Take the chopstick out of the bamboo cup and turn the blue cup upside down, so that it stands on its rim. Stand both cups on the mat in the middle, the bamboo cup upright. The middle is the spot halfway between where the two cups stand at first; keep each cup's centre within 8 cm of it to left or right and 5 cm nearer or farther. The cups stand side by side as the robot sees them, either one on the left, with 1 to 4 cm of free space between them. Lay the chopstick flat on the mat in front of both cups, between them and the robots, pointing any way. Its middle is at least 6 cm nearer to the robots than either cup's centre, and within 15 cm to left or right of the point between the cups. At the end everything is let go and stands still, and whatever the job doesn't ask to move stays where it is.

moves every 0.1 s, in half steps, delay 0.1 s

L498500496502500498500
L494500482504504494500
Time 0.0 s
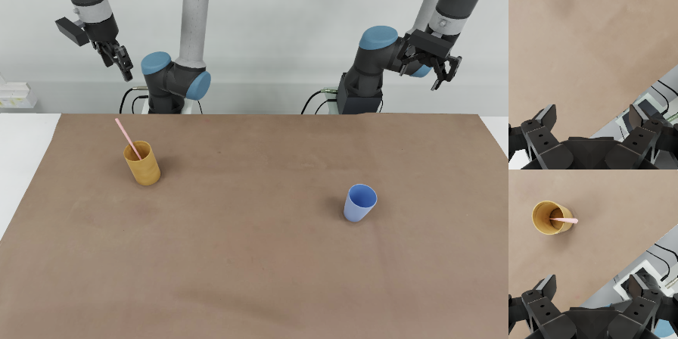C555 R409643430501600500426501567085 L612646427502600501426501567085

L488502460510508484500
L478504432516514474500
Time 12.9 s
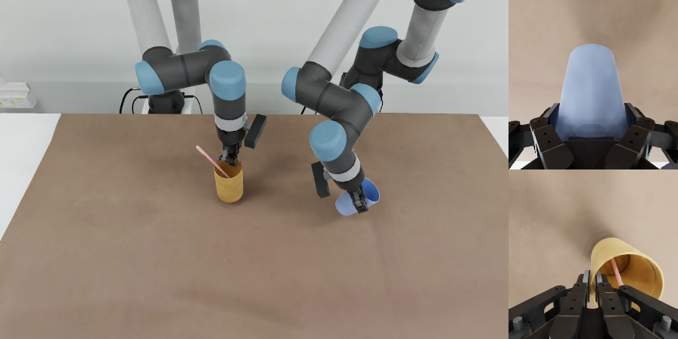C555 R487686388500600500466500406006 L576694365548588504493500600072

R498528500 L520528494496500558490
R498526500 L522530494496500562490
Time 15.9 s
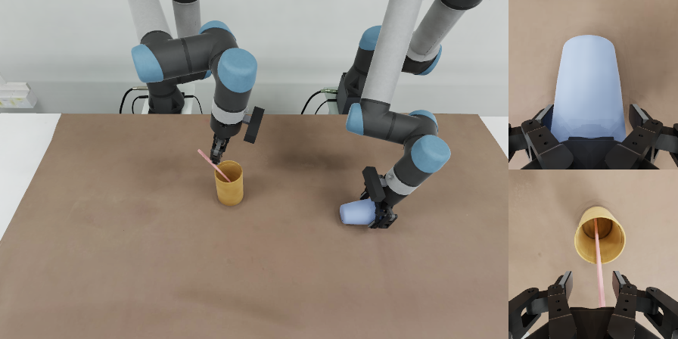C555 R477671384479598504478500402048 L584713362480598499492499600085

R484480492502492512500 L490494496500500466500
R486482492502492510500 L492492496500500472500
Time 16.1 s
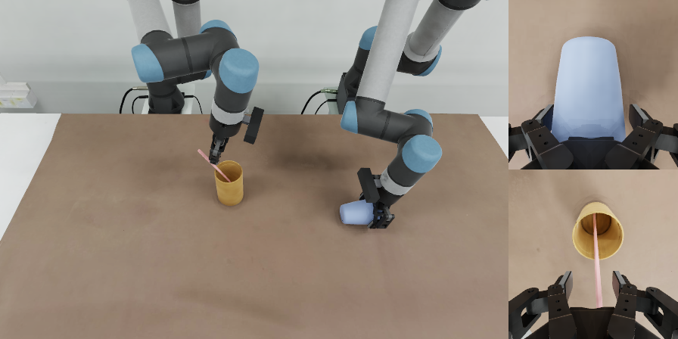C555 R476670384476597505480500402048 L584713362487599500492499600085

R488484494502494510500 L492492496500500474500
R488484494502494508500 L492492496500500476500
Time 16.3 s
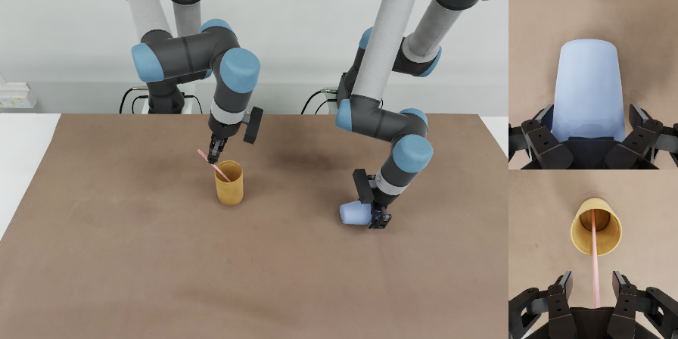C555 R475669383474596505481500402048 L583713362493600500492499600085

R488486494502496508500 L492492498500502478500
R490486494502496506500 L492494498500502478500
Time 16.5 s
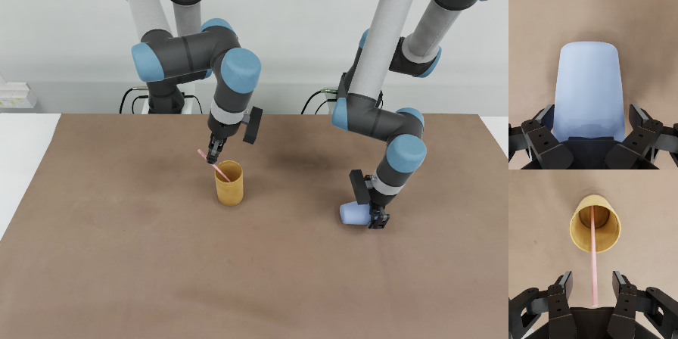C555 R474669383472596505482500402048 L583713362498600500492500600085

R490486494502496506500 L492494498502502480500
R492488494502496506500 L492496498502500482500
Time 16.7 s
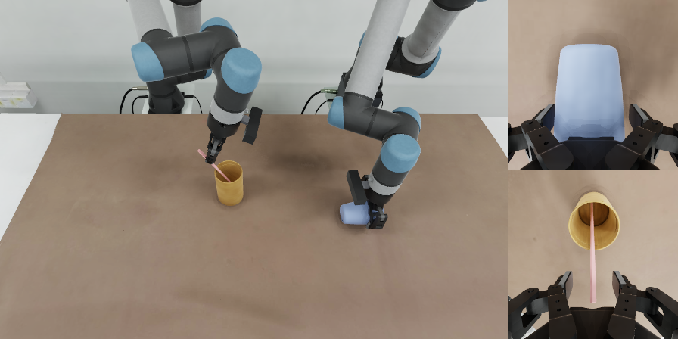C555 R473668382471596505483500401048 L583713362502600500492500600085

R494490496 L492496498502500474500
R496492498 L492498498502500466500
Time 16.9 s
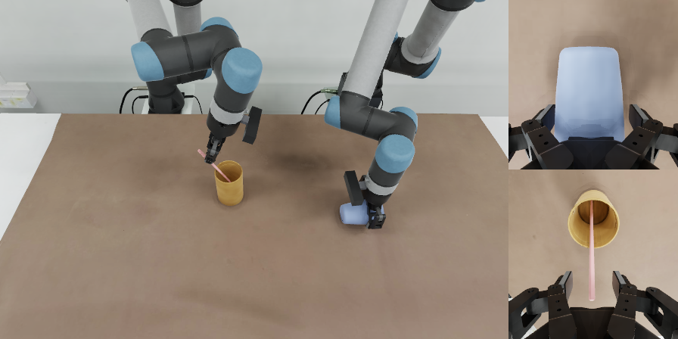C555 R473667382470595505484500401048 L583713362506600501492499600085

R498494498 L492498498502500468500
R500496500 L490498498502500464500
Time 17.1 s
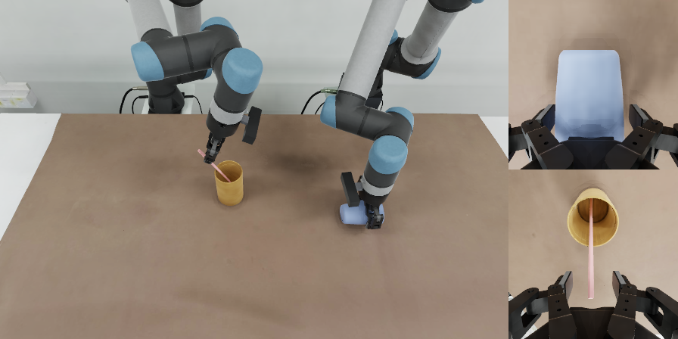C555 R472667382469595505484500401048 L583713362513599502492499600085

L490498498502500464500
L490498498502500466500
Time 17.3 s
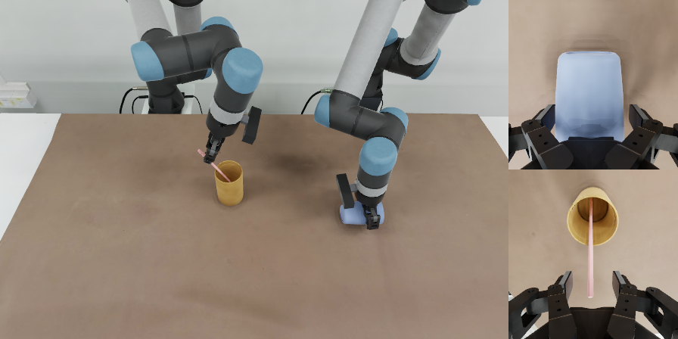C555 R472667382469595505484500401048 L583713362520598502492499600085

L490496498502500464500
L490496498502500462500
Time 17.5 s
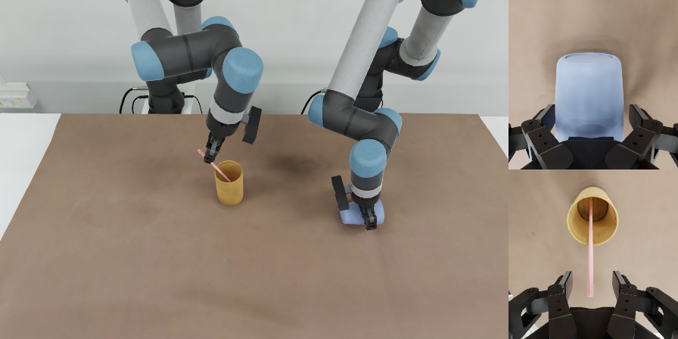C555 R472667382469595505485500401048 L582713362527596503492499600085

L490496498502500462500
L490496498502500460500
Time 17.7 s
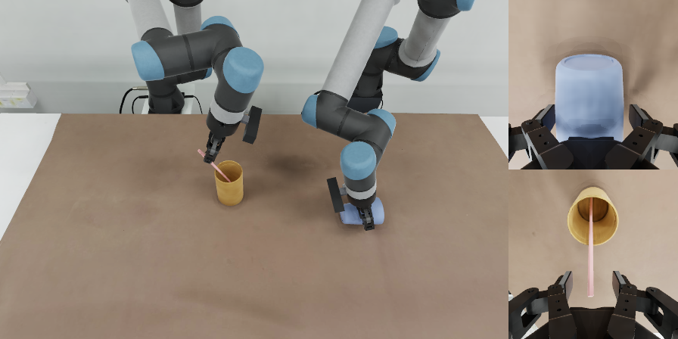C555 R472667382469595505485500401048 L582713362534594504491499600085

L490496498502502460500
L490496498502502462500
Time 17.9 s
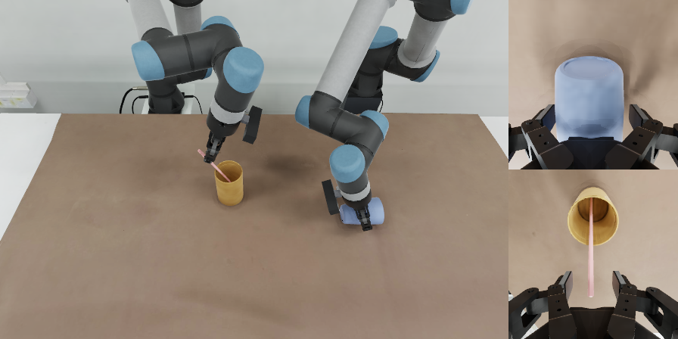C555 R473667382469595505485500401048 L582713362542591504491499600085

L490496498502502464500
L490498498502502466500
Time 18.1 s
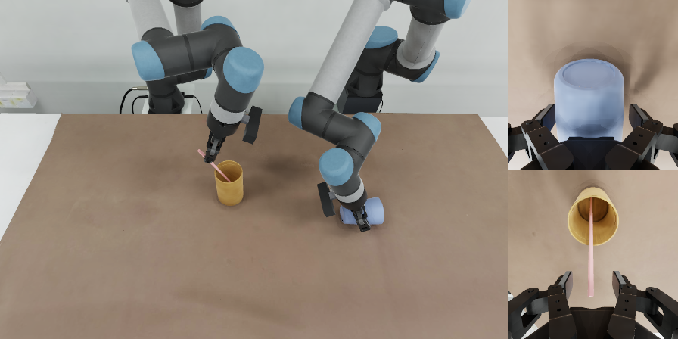C555 R473667382469595505485500401048 L582713362549587505491499600085

L490498498500500472500
L490498498500500480500
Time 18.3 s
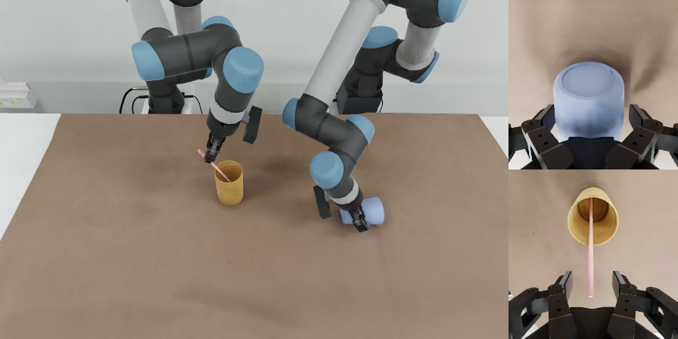C555 R473667382469595505485500401048 L581713362555583505492499600085

L492496498500500486500
L492496498500500492500
